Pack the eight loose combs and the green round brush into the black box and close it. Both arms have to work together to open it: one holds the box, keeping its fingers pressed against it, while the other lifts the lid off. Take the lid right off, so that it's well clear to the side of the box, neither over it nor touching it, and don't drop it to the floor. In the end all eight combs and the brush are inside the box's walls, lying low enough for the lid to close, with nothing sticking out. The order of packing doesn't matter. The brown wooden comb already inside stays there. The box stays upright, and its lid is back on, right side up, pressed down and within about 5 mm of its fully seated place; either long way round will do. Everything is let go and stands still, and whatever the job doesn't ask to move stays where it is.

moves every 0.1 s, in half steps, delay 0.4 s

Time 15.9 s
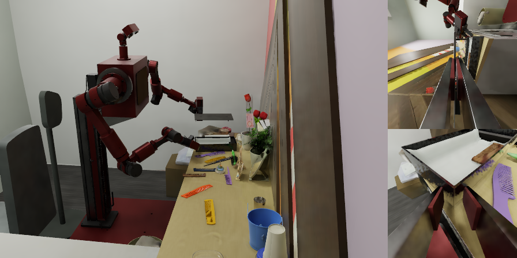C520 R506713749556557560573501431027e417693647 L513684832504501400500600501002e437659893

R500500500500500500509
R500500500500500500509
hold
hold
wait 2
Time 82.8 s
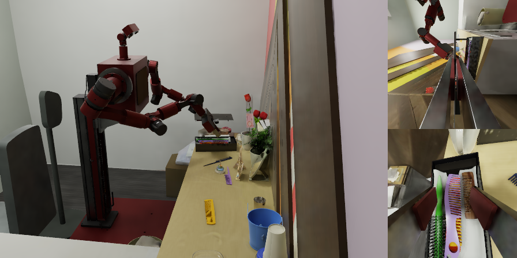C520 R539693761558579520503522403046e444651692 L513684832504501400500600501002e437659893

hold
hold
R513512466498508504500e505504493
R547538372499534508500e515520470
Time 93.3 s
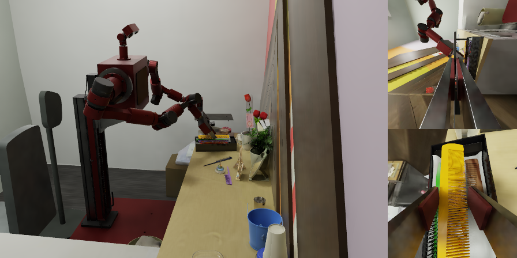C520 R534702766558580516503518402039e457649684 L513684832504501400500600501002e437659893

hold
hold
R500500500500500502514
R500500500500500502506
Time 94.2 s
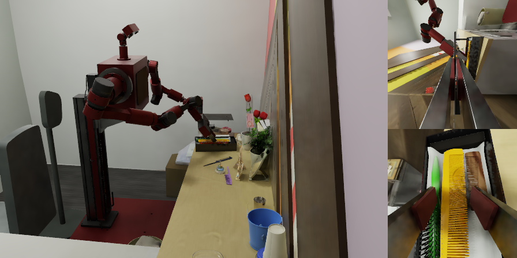C520 R534704766557580516502518402046e457650684 L513684832504501400500600501002e437659893

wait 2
R500476500
R500454500
R505436467500484498500
R509426435498468496500e522558421
R514430420498468496500e520550421
R512432422500470498500
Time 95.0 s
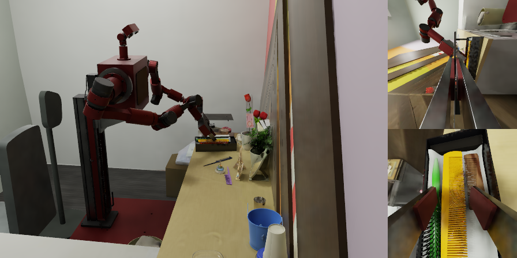C520 R534701765557581516502518402045e458650683 L513684832504501400500600501002e437659893

R512428422498468498500
R514426422498468496500
R514426422498468496500e528502445
R512426424498466496500e525494453
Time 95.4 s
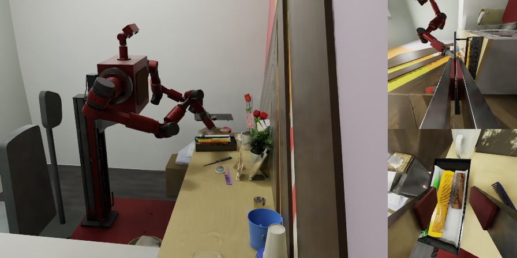C520 R535685753554580527525516404045e463657670 L513684832504501400500600501002e437659893

R510426425498468498500
R512426422498468498500
R510458457500482498500
R505490489e498500504
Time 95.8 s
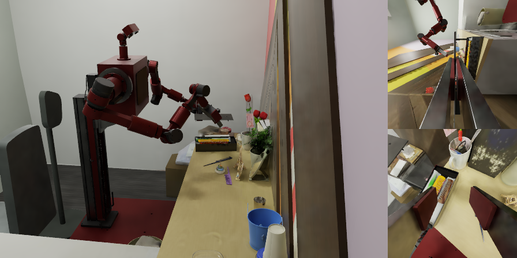C520 R538669737547579539549513414045e471658656 L513684832504501400500600501002e437659893

Re491504513
hold
hold
hold
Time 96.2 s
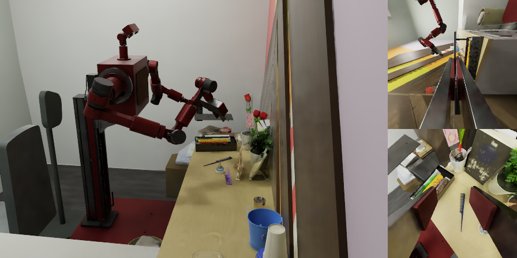C520 R540657725541579546564511424045e477654647 L513684832504501400500600501002e437659893

R502502498e500500500
R505506491498498500500e500502498
R510512483496494500500e500502496
R516520476494492501500e499504492
R521526468492490501500e499506490
R522532461492488503500e499508486
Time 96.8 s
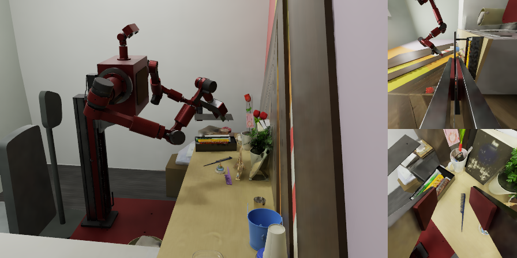C520 R539657725541579546564511424045e476654648 L513684832504501400500600501002e437659893

R523538455492486503500e498508484
R525542449492484503500e496510482
R524548445492482503500e496512480
R522552441494480503500e496512478
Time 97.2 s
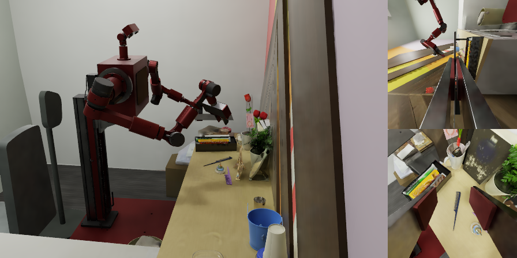C520 R543662719537581545570507429045e476655646 L513684832504501400500600501002e437659893

R520554438494478503500e495512476
R515558436494476503500e495510476
R511560436496476502500e495512476
R507560437498476502500e495512474
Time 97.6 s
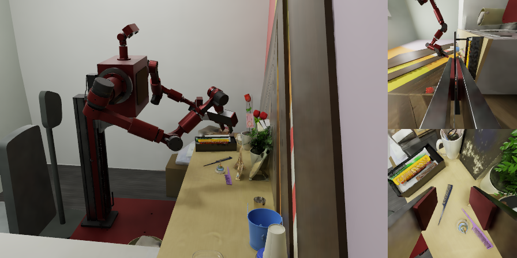C520 R549671708530585545579504439045e475657642 L513684832504501400500600501002e437659893

R503560437498474502500e495510474
R500560440500474502500e495510476
R496558442502476502500e494510477
R492554447504476500500e493510475
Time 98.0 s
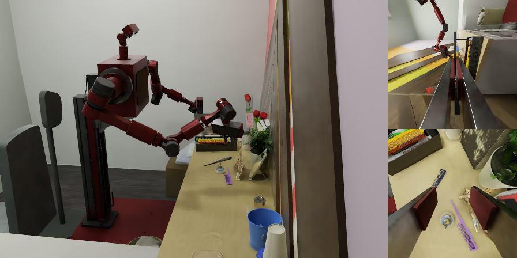C520 R552684694520587546590503456045e474660637 L513684832504501400500600501002e437659893

R491552449506476499500e494510477
R489548453506478499500e494508479
R488544459506480499500e494508479
R486540465506482497500e494508481
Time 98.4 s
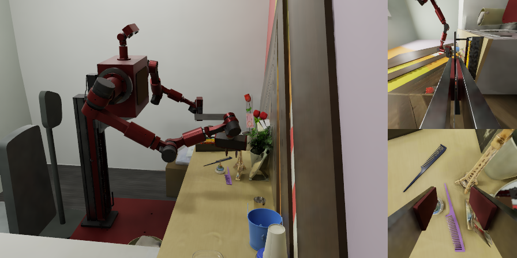C520 R552696682510586549597503475045e473662632 L513684832504501400500600501002e437659893

R487534469506484497500e494508485
R487528473506486499500e497504486
R490522479504490500500e497504488
R493516487502494498500e495504492
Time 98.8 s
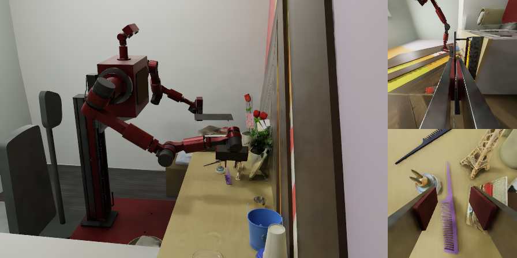C520 R550706672502584554600502492045e472664627 L513684832504501400500600501002e437659893

R495508492e496504496
R498504496e500500498
hold
hold
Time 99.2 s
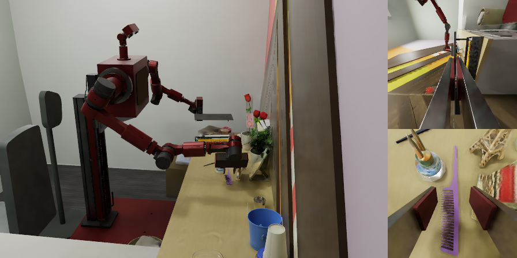C520 R548712667498582557600501501045e471665624 L513684832504501400500600501002e437659893

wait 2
R498502500
R498506500
R500504500
R500504500
R498506500
hold
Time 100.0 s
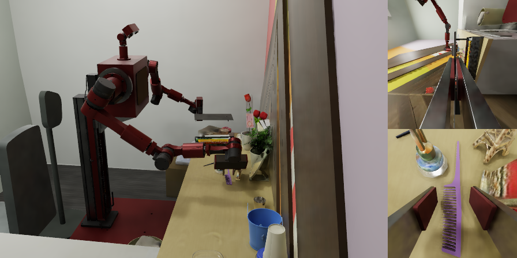C520 R547713666498582557600501502045e470666624 L513684832504501400500600501002e437659893

R500504500
R500506500
hold
R500504500
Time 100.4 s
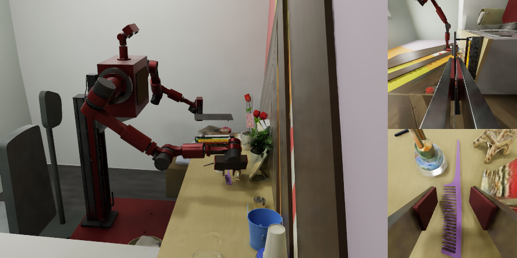C520 R547714666498582557600501503045e470666624 L513684832504501400500600501002e437659893

R500506500
R500506500
R500506500
R500506500
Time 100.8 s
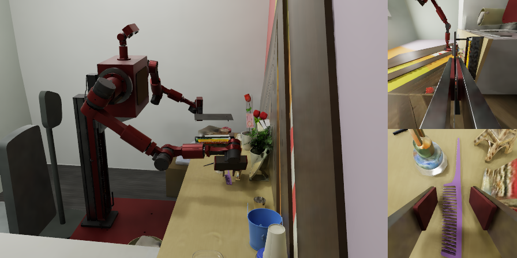C520 R547715666498582557600501502045e470666624 L513684832504501400500600501002e437659893

R500506500
R498506498
R498506498
R500508500
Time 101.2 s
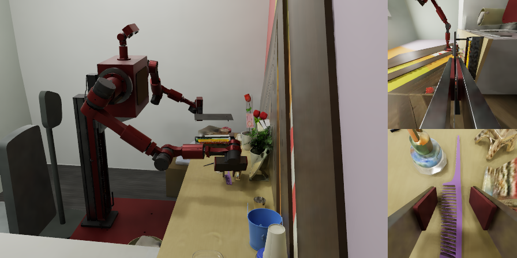C520 R547716666498582557600501502045e470666624 L513684832504501400500600501002e437659893

R502508500
R500500500
R500500500
R498514502
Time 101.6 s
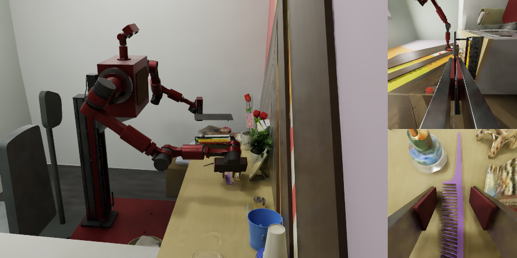C520 R547717666498582557600501502045e469666624 L513684832504501400500600501002e437659893

R498504500
hold
hold
R500504500500500500470
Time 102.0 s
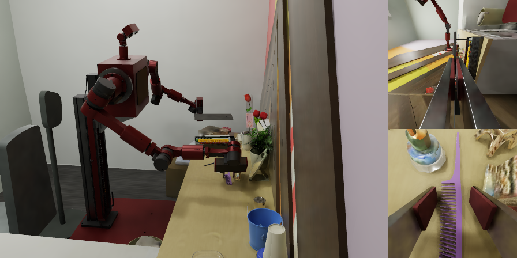C520 R547717666499582558600500502045e469666623 L513684832504501400500600501002e437659893

R500506500500500500470
R498506500500500500487
R498502498500500500487
R500500500500500500487
R500500500
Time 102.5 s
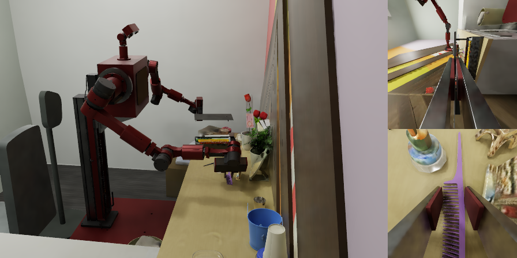C520 R547717666498582558600501502030e469666623 L513684832504501400500600501002e437659893

R498508500
hold
hold
hold
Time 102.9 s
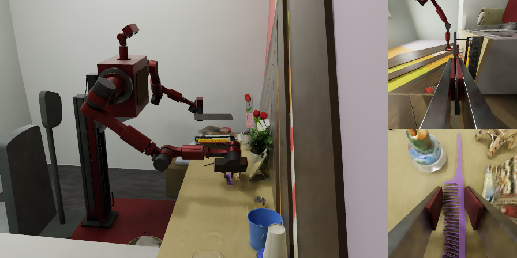C520 R547717666499582558600500502029e469667623 L513684832504501400500600501002e437659893

R500458500500514502490
R500414500500530502490
R502402500500534500490
R500404502502534500490
R500402502502534500490
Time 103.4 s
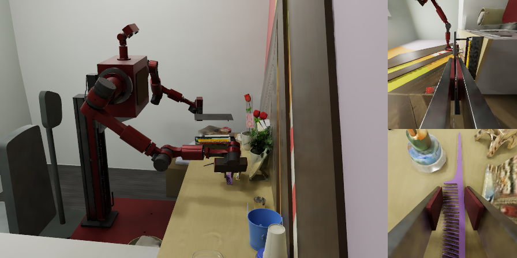C520 R547716666500582558600501499029e469667624 L513684832504501400500600501002e437659893

R500402500500534500490
R500446500500518500490
R500490502
R500502500
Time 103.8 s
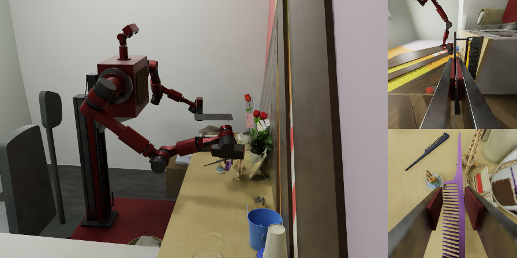C520 R547697666512581557597502477029e466670627 L513684832504501400500600501002e437659893

hold
hold
R500500504e500500502
R499504512498502502490e501500506
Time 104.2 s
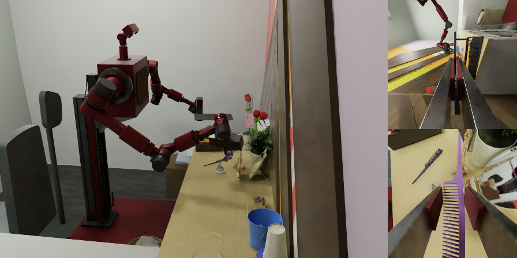C520 R547685666521581555593502462029e466669630 L513684832504501400500600501002e437659893

R498510522499506506490e499498512
R497514532497510510490e500498520
R496518543495512513490e499498524
R496520553495516513490e497498530
R492524559493518513490e496500535
R491526567491518513490e496498539
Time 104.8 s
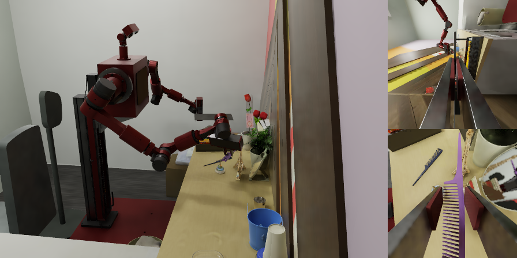C520 R547686669519582554591505459029e466669632 L513684832504501400500600501002e437659893

R489526572491522513490e494496543
R488524576491524513490e493496545
R486524578489526511490e493494547
R484524580489528507490e489494549
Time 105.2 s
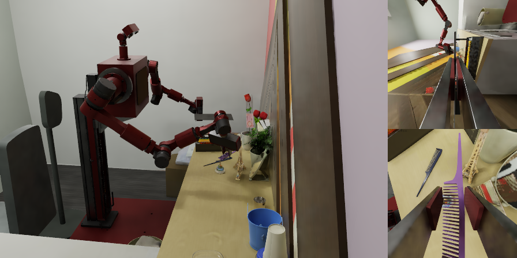C520 R545691681517586547584512447029e466668639 L513684832504501400500600501002e437659893

R483522582490528505490e487494550
R483518582490528503490e487490550
R480514581490528501490e487488552
R480510579492528497490e485488550
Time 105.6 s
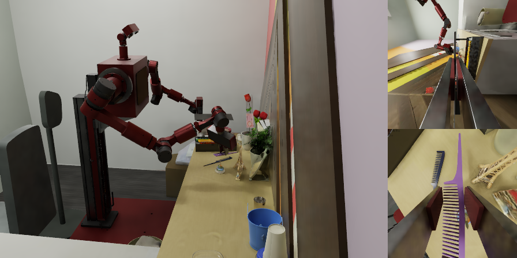C520 R543697697518591537570515430029e464667648 L513684832504501400500600501002e437659893

R480508579493530493490e483490548
R482504576493528493490e483488548
R481500572495526490490e483484548
R481494570499526486490e480488542
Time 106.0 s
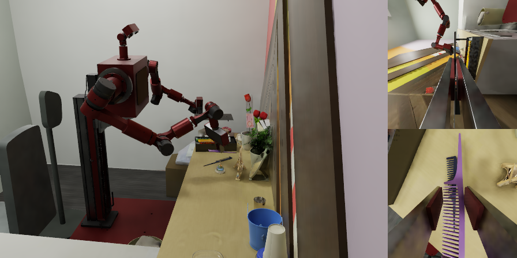C520 R539701715523594526552511415029e461665659 L513684832504501400500600501002e437659893

R483492568501524486490e482488540
R485488564503522486490e482486538
R484486558503520486490e481488534
R486486554504518485490e483488532
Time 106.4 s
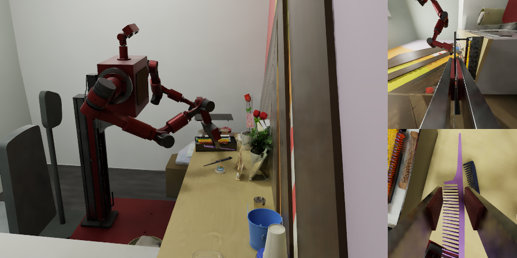C520 R535701731534593516531505405029e458662669 L513684832504501400500600501002e437659893

R487484550504516485490e485490528
R488484541505512487490e486490524
R490486535505510489490e488494517
R491490529505508491490e490494515
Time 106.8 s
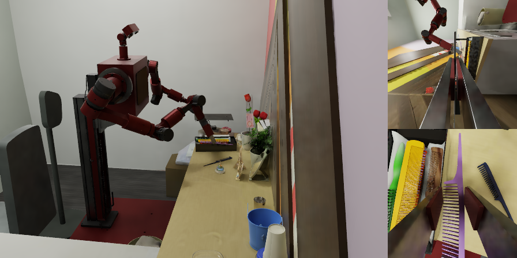C520 R531699744546588511515504401029e454660677 L513684832504501400500600501002e437659893

R494492521503506494490e493498511
R497496510e496498504
R498498504e498500500
hold
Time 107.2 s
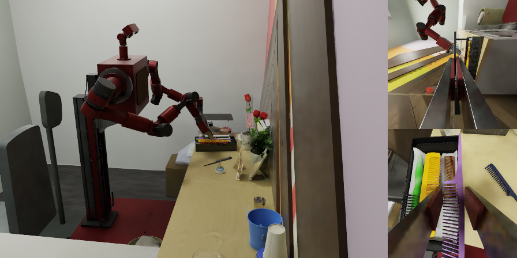C520 R529696753555583509506507400029e451658682 L513684832504501400500600501002e437659893

hold
hold
hold
R500516500e496508496
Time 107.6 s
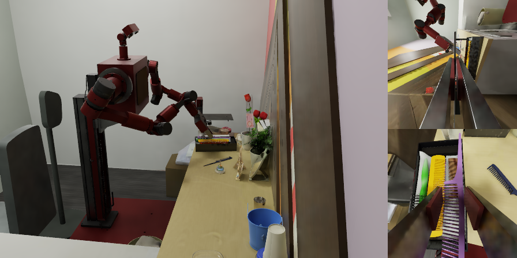C520 R528695755557582509504508400029e450657683 L513684832504501400500600501002e437659893

R500546500e487516493
R500552500e487518493
R500526498e493510495
R500504498
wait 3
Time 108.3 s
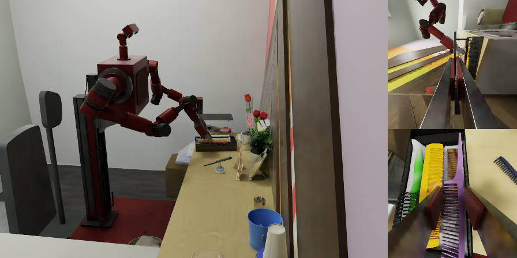C520 R528703755557582509504508400029e448659683 L513684832504501400500600501002e437659893

R500500500500500498514
R500500500500500498506
hold
hold
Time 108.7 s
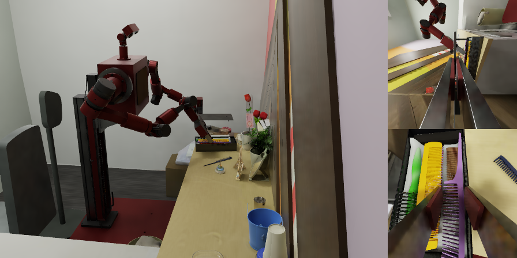C520 R528703755557582509504508400029e448659683 L513684832504501400500600501002e437659893

hold
hold
hold
hold
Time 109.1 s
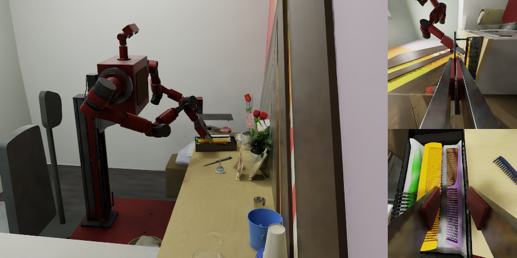C520 R528703755557582509504508400036e448659683 L513684832504501400500600501002e437659893

hold
R500484500
R500470500
R511450475498484500500
R523434447496468498500
R529436433498468498500
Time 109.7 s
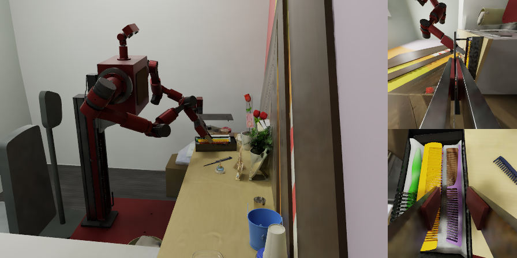C520 R528703755557582509504508400036e449660682 L513684832504501400500600501002e437659893

R529436435498468498500
R516464462498482500500
R505492489
hold
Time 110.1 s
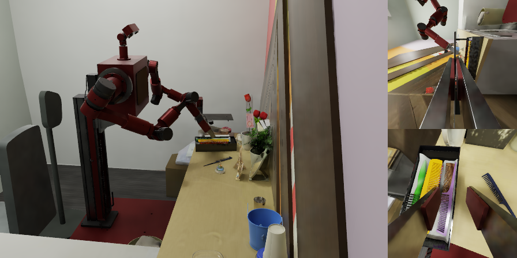C520 R530693750556581514516506402036e452661677 L513684832504501400500600501002e437659893

hold
hold
R505514491500496500500e501508490
R521548470498486500500e502526460
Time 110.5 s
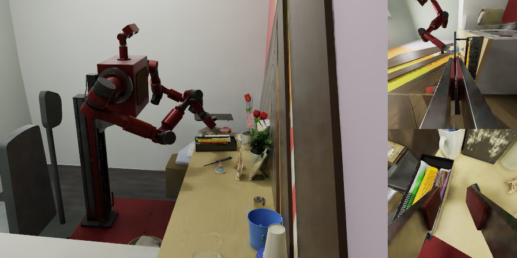C520 R534684741554581522530505405036e458663669 L513684832504501400500600501002e437659893

R534586440496476500500e500542428
R538608418496470500500e496552406
R535610408496472500500e490552401
R525592415498478498500e487542413
R512556442500488498500e488528443
R503522476e494510479
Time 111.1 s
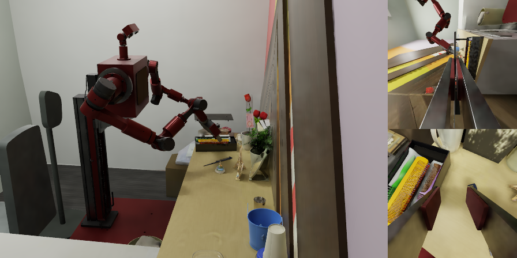C520 R539696733551581528544503410035e458669658 L513684832504501400500600501002e437659893

R502504496
hold
hold
hold
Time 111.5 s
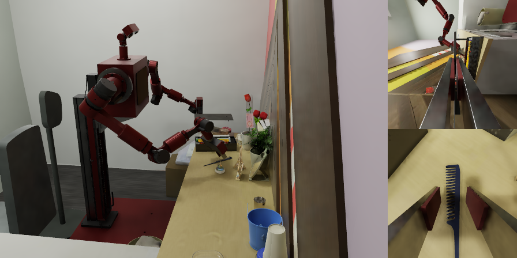C520 R543713718547582533556501417035e455677643 L513684832504501400500600501002e437659893

R500502502500500500505
R498506502500500500505
R498504500
R500504500
R500506500
hold
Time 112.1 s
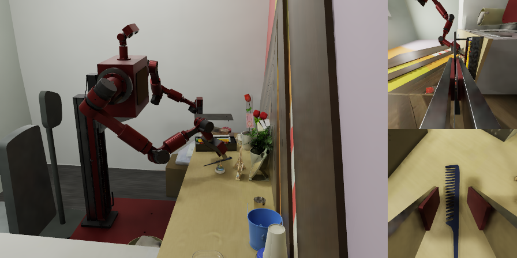C520 R544713718548581533556501417039e455677642 L513684832504501400500600501002e437659893

R500504500
R500506502
R500504500
R500504500
